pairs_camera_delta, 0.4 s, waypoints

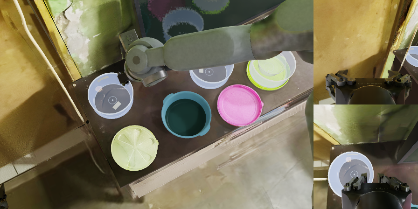R -84 -76 1101, -20 9 98, 90 -38 22, 26. L -419 199 854, -16 -51 84, 98 -18 7, 102. Camera 1093, 0 -38 -92

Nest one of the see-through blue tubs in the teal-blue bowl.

R: position x=-4 y=+16 z=+46 rotation rx=+0.1 ry=-0.1 rz=-0.5 grip=-1
